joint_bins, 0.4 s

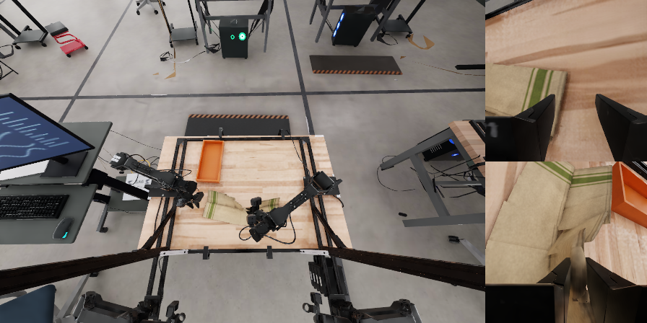R joints 36 117 83 -33 44 14, -162 -26 103, 40 63 -67, 86 1 52, 12. L joints -19 48 18 -27 25 71, -135 286 67, -56 -33 -76, 0 92 -40, 35. Camera -288 -9 1029, 42 1 -91, -1 -100 -2

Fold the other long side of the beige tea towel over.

135 141 136 124 138 135 17 128 128 128 128 128 128 116
